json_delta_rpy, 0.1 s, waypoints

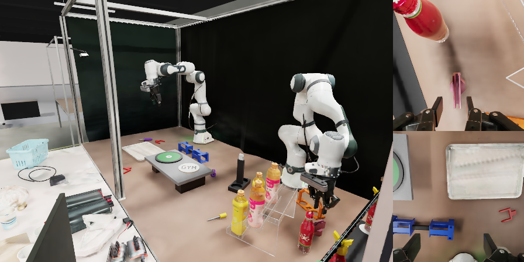R 502 -445 448, -15 -4 -99, 4 -100 3, 87. L 332 847 139, 2 0 -100, -21 -98 0, 38. Camera 1284 1222 755, -56 -78 -28, -82 58 0

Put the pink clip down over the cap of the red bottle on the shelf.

{"left": {"position": {"x": -8.7, "y": 3.0, "z": -10.8}, "rotation": {"roll": 0.1, "pitch": 0.4, "yaw": 0.2}}}
